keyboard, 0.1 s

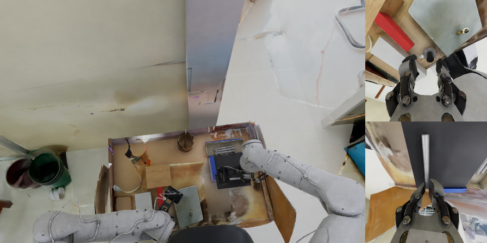R 264 1185 219, 2 99 -14, -10 14 98, 8. L -66 1199 56, 8 98 16, 87 1 -50, 45. Camera 1280, 0 93 38, 100 0 0

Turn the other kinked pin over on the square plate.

R> f2 x8 L> a8 r1 w2 i8 q1 l5 z13
